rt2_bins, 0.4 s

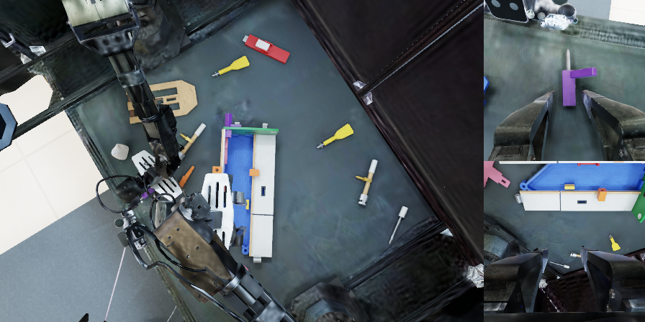R -34 -97 267, 30 -22 -93, 56 83 -1, 39. L -223 77 13, -58 -11 -81, -20 98 1, 29. Camera -4 -55 863, 5 8 -100, 85 -52 0

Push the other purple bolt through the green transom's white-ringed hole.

0 128 128 128 128 128 128 97 128 128 128 128 128 127 255
